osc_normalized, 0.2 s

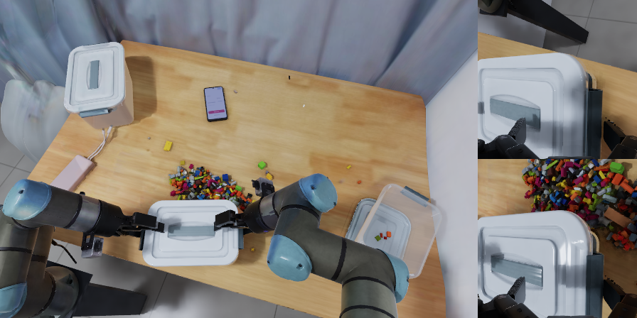R 282 -101 141, -16 55 -82, 23 -79 -57, 87. L 222 100 138, 15 -55 -82, -23 79 -57, 88. Camera 100 -175 897, 46 13 -88, 27 -96 0

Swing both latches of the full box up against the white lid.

[-0.007, 0.008, 0.018, 0.000, 0.000, 0.000, -1.00, 0.005, -0.006, 0.015, 0.000, 0.000, 0.000, -1.00]
